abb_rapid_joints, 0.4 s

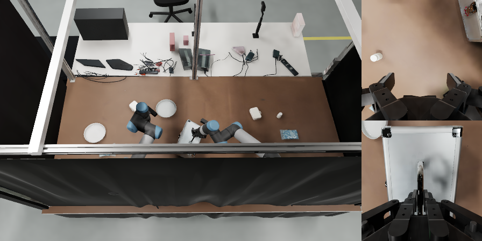R joints -145 -95 121 -136 -77 59, 293 43 237, 14 39 -91, -32 -85 -41, 10. L joints -205 -117 116 -89 -90 17, 329 397 314, 0 -1 -100, -66 -75 0, 85. Camera -493 146 2055, 45 0 -89, 1 -100 0
T_ROB_R: MoveAbsJ [-144.9,-95.1,120.7,-136.3,-76.6,58.6], vmax, fine, tool0;
T_ROB_R: g_MoveTo 10.3;
T_ROB_L: MoveAbsJ [-204.7,-117.1,115.8,-89.0,-90.0,16.8], vmax, fine, tool0;
T_ROB_L: g_MoveTo 84.9;

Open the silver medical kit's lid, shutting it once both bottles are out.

T_ROB_R: MoveAbsJ [-149.2,-102.0,126.2,-137.8,-72.4,55.5], vmax, fine, tool0;
T_ROB_R: g_MoveTo 0.0;
